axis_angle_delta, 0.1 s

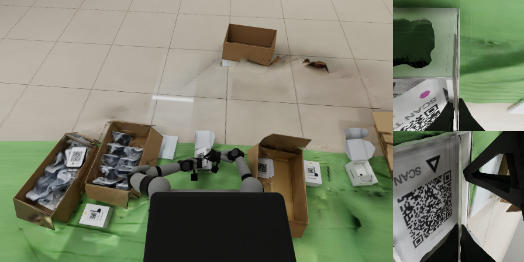R 421 -11 114, 16 78 -61, 0 61 79, 1. L 397 59 82, 43 -1 -90, -1 100 -1, 4. Camera -112 16 1408, 49 2 -87, 2 -100 -1

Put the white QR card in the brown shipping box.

right position: 0.1 -0.1 0.2; rotation: -0.38 -0.70 0.60 0.2; gripper: 0.0
left position: 0.0 0.0 0.0; rotation: -0.82 -0.03 -0.57 0.1; gripper: 0.0
